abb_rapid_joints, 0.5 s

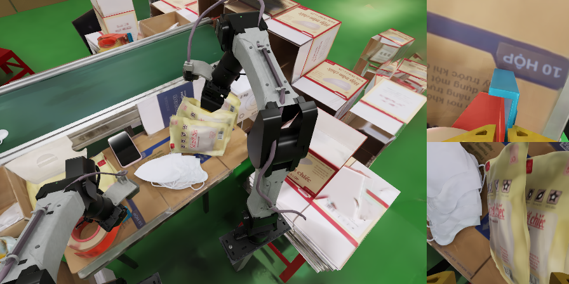R joints -13 98 109 -90 -24 -64, 333 -209 266, 27 36 -89, 80 -59 0, 50. L joints -10 74 44 -52 9 52, 217 137 68, 12 -17 -98, -88 -47 -2, 4. Camera -111 8 726, 53 -28 -80, -47 -88 1
T_ROB_R: MoveAbsJ [-13.4,97.5,108.7,-90.4,-24.1,-64.3], vmax, fine, tool0;
T_ROB_R: g_MoveTo 49.6;
T_ROB_L: MoveAbsJ [-10.0,73.9,44.2,-52.1,9.3,51.6], vmax, fine, tool0;
T_ROB_L: g_MoveTo 4.5;

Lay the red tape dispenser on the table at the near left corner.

T_ROB_R: MoveAbsJ [-13.3,97.6,108.4,-90.5,-24.2,-63.9], vmax, fine, tool0;
T_ROB_R: g_MoveTo 49.8;
T_ROB_L: MoveAbsJ [-11.1,74.8,41.9,-51.5,8.9,52.2], vmax, fine, tool0;
T_ROB_L: g_MoveTo 26.2;
